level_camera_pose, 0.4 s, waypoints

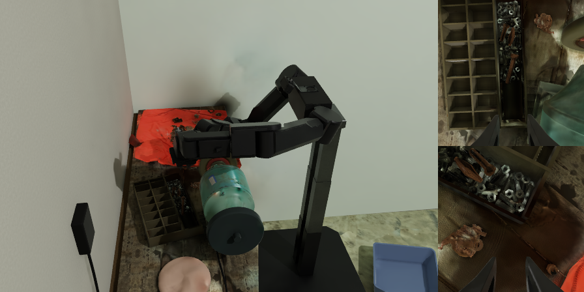R -128 1083 1460, -41 85 -34, -71 -7 70, 26. L -132 915 1205, -12 93 35, 95 0 32, 24. Camera 1177, 0 56 83, 100 0 0
R468771615459585466429493570026 L467729551488593535595500532024

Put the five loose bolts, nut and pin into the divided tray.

R477772631458589485463499593027 L467729551488593535595500532026
